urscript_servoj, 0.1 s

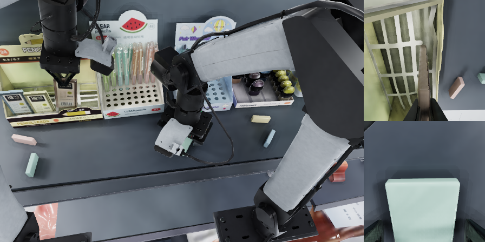R joints 30 97 52 -45 -1 -114, 230 -94 8, 0 1 -100, 58 81 1, 68. L joints -17 109 94 -79 -11 72, 336 162 130, 0 21 -98, -100 -1 0, 9. Camera -91 15 554, 55 -17 -82, -18 -98 9
servoj([0.5244, 1.6853, 0.9009, -0.7803, -0.0087, -1.9898]) # right
rq_move(80) # right
servoj([-0.2982, 1.8950, 1.6480, -1.3873, -0.2002, 1.2628]) # left
rq_move(232) # left

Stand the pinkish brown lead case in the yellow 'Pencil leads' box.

rq_move(78) # right
servoj([-0.2207, 1.8715, 1.5718, -1.2847, -0.0942, 1.3603]) # left
rq_move(255) # left
